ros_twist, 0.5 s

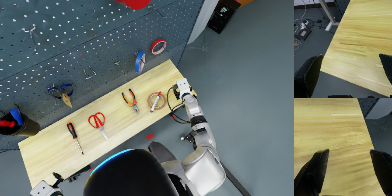R 297 -361 63, 73 -29 -62, -18 -96 23, 56. L 194 422 70, 71 51 -49, 40 -86 -33, 82. Camera 115 -42 766, 29 -17 -94, -48 -88 1

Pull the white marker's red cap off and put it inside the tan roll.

right_twist: {linear: {x: 0.005, y: 0.115, z: 0.001}, angular: {x: 0.21, y: -0.01, z: -0.49}}
right_gripper: {position: 0.055}
left_twist: {linear: {x: 0.000, y: 0.000, z: 0.000}, angular: {x: 0.00, y: 0.00, z: 0.00}}
left_gripper: {position: 0.082}
